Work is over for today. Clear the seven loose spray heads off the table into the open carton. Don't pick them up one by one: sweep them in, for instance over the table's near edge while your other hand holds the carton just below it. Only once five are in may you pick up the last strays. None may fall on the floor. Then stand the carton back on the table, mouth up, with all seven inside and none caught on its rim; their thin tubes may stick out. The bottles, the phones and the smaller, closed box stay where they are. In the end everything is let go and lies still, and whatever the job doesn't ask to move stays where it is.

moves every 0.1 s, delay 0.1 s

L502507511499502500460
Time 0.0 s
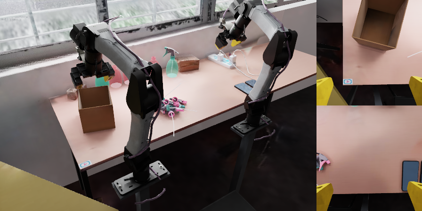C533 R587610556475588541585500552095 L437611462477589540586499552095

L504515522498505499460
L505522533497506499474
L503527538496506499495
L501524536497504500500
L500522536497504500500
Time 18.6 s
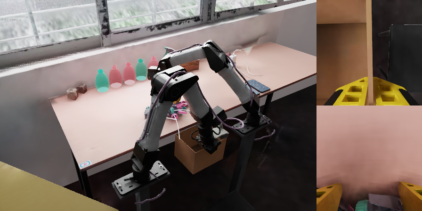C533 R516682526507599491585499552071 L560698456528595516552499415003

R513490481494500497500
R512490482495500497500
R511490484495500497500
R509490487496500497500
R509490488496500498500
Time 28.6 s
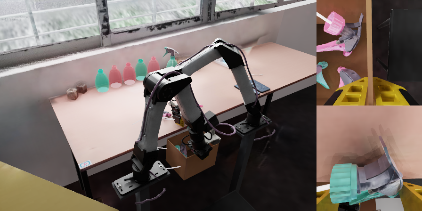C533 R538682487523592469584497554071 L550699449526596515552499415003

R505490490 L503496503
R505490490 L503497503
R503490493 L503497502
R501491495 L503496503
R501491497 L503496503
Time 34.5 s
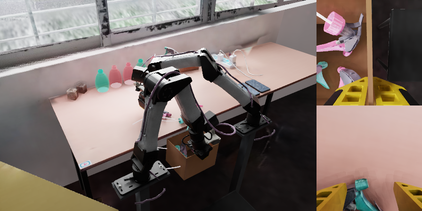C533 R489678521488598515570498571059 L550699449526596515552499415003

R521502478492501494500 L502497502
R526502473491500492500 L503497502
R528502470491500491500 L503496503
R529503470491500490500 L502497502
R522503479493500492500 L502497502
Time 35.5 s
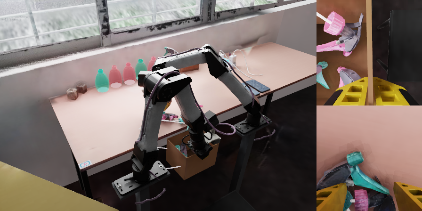C533 R504679506503600498571499571059 L550699449526595515552499415003

R510502491497501497500 L502498502
R510501492498501497500 L502498502
R509501492498500497500 L502498502
R509501492498500497500 L502498502
R509501492498500497500 L502498502
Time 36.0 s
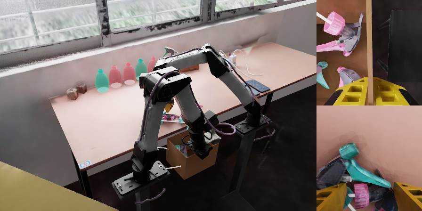C533 R507679503506600494571500570059 L550699449526595515553499415003

R509501493 L501499501
R506501495
R505501497
R503501498
R503501498
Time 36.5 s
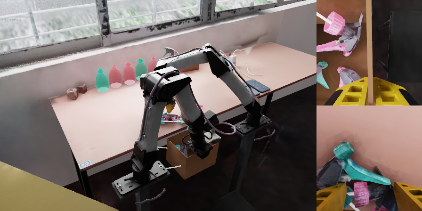C533 R509679501508599493571500570059 L550699449526595516553499415003

R502501499
R502501499
R502501499
R502501499
R502501499
R502501499
R502501499
R502501499
R502501499
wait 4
L506500504
L512499507
R506501495499500498500 L511500507
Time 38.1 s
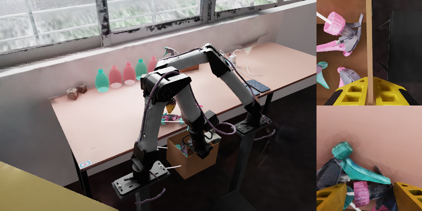C533 R509679501508599493571500570059 L551698450527595516552499415003

R512502490497500496500 L505504503
R518502486496500495500 L496510497498500504497
R520502485495500495500 L493513495497500505497
R515502489496500496500 L493513495497500504497
R512502490496500496500 L493513494497500504497
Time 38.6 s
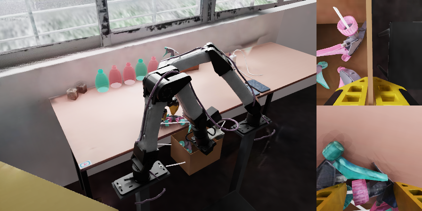C533 R515679497513599489571498571059 L555695453530593518552500415003

R507500491496500498500 L493512495497500504497
R506499491496501499500 L493512495497500504497
R505499491496501499500 L493512495497500504497
R504499491497501500500 L493512495497500504497
R503499492497501500500 L493512495497500504497
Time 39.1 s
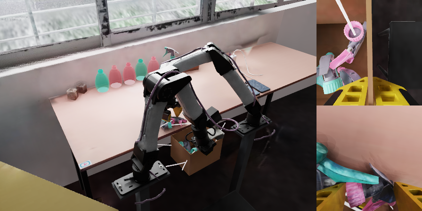C533 R519680495518598487570497571059 L555696453530594518552500415003

R503499491496501500500 L494510495497500504497
R502499491496501500500 L496506496498500503497
R502500492496501500500 L497503497
R501500493497500500500 L499502498
R498500494497500501500 L499501499
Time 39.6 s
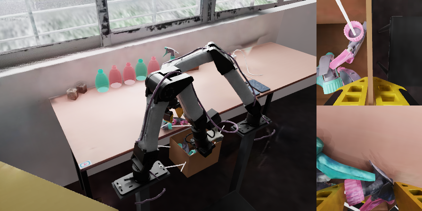C533 R522680493520597485571496571059 L554698452527595516552500415003

R497499496 L499501499
R497500496 L499501499
R496500496 L499501499
R496500496 L499501499
R496500497
R496500497
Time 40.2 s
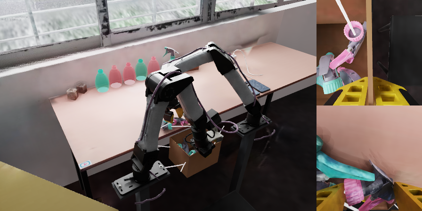C533 R522680492521597485570496571059 L553698452527595516552500415003

R496499497
R496499497
R496499497
R496500497
R496499497
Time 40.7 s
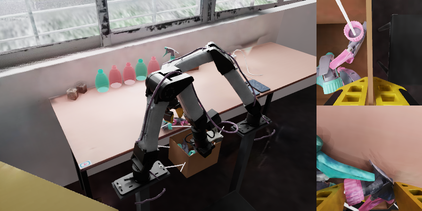C533 R522680492521597485570496571059 L553698451526595516552500415003

R496500497
R496500497
R496500497
R496500497
R496500497
R496500497
R496500498
R496500498
R496500498 L490500493
R496500498 L481500487
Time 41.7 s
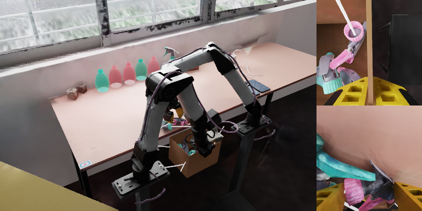C533 R522680492521596484571497571059 L553698451526595516552500415003

R496500499 L473500482
R496500499 L471497481
R496500499 L484494490502500497497
R496500500 L495494497502500496497
R501500493499500500500 L501495501502500496497
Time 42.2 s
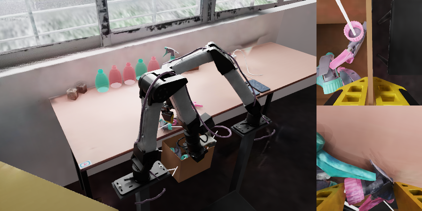C533 R522680492521596483571497571059 L544700446524596514552499415003

R507500485497500499500 L501495501502500497497
R512500479496500498500 L500496500501500497497
R515501476496501496500 L499496500
R508499485498501498500 L499496500
R504495490499502500500 L499496500
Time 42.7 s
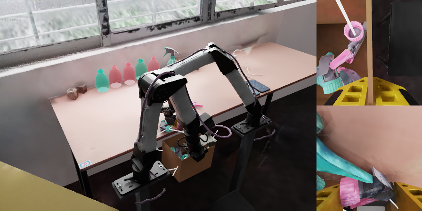C533 R527681484525594478569498572059 L545699446525596515552500415003

R504494493499502501500 L499496500
R505493493500502500500 L499496500
R503493495 L500497499
R501493496501501501500 L501498499
R502493498
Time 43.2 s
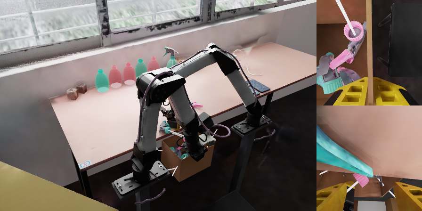C533 R530681479528593475570498571059 L544699446526595516553499415003

R502493498501501501500
R502493497
R502494497500501501500
R501494498
R499494501
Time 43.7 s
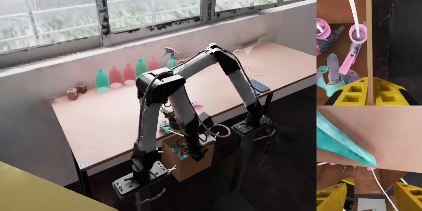C533 R532681477529592473570498571059 L544699446527595516553499415003

R498494503502501502500
R497493504502501502500
R497493504502501502500
R497494504502501502500
R497494505502501502500
R497494505503501503500
R497494505503500503500
R497494505503500502500
R496494505503500502500
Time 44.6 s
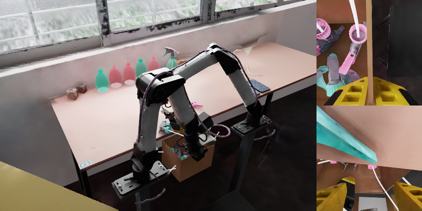C533 R533681476529591472571499571059 L544698446527595515553499415003

R496494505503500502500
R496494506503500502500
R496494506503500502500
R496494506503500502500
R496494506503500502500
R496494506503500502500
R496494506503500502500
R496494505502501502500
R497495504
R499497503
R500499502
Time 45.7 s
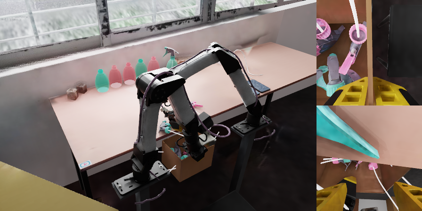C533 R532680476527592473571500571059 L544698446527595515553499415003

R500499502
hold
hold
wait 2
R498487502500500500484 L489500494
R495474504500500500484 L479500487
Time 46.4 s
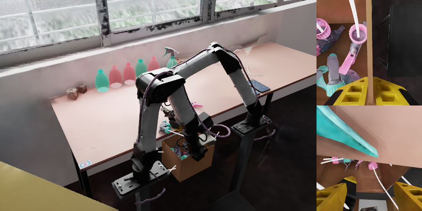C533 R532679476528592474571499571056 L544698446527595516553499415003

R488465510503501502491 L475500484
R484463515505502503500 L478501486
R485466518507502503500 L483501490
R481477523511504505500 L490501495
R477490527514506506500 L494501498
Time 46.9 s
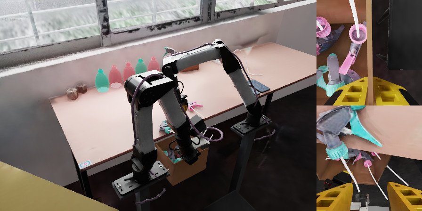C533 R523665480519596478572502569044 L536698440528595516552499415003

R482500523512505504500
R477507525514506506500
R471512527515507507500
R473514523513506506500
R466516526514506509500
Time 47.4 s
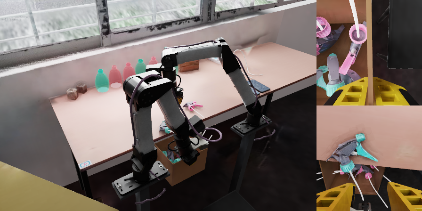C533 R516660488508599492576499565044 L535698440528595516552499415003

R462517529516507511500
R467516524513506509500
R462515527515506511500
R459515529516507512500
R465515525514506510500
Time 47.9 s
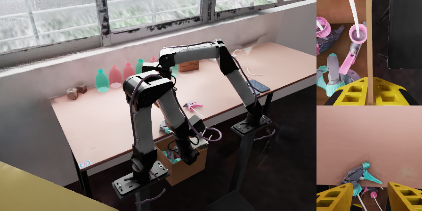C533 R506660496497600508580498559044 L535698440528595516552499415003

R467526522510506508500
R469535519506506505500
R478543509499504500500
R488547499494503496500
R499541490490502494500
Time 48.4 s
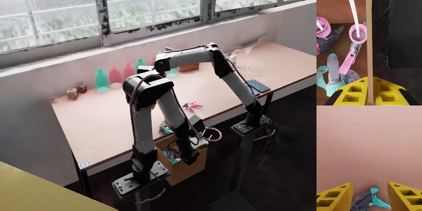C533 R498667501493598516584497554044 L535698440528595516552499415003

R503535483488501494500
R507531479487501494500
R511533477487501492500
R515531473487500491500
R517527471488500491500
